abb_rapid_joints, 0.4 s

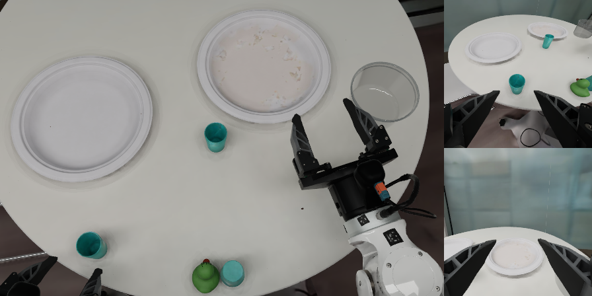R joints -127 -96 98 -118 -1 -12 11, 401 -221 154, 100 1 3, 1 -100 0, 72. L joints 133 -62 -107 -132 -11 39 -32, 309 207 80, 63 -38 -68, -52 -86 0, 61. Camera 168 20 750, 35 -12 -93, -31 -95 0
T_ROB_R: MoveAbsJ [-126.7,-96.1,98.4,-117.6,-1.1,-11.9,10.7], vmax, fine, tool0;
T_ROB_R: g_MoveTo 72.0;
T_ROB_L: MoveAbsJ [133.2,-62.5,-106.8,-132.2,-11.5,38.7,-31.8], vmax, fine, tool0;
T_ROB_L: g_MoveTo 60.8;

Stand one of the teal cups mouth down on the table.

T_ROB_L: MoveAbsJ [129.8,-62.4,-103.3,-129.4,-10.3,38.6,-30.7], vmax, fine, tool0;
T_ROB_L: g_MoveTo 60.1;
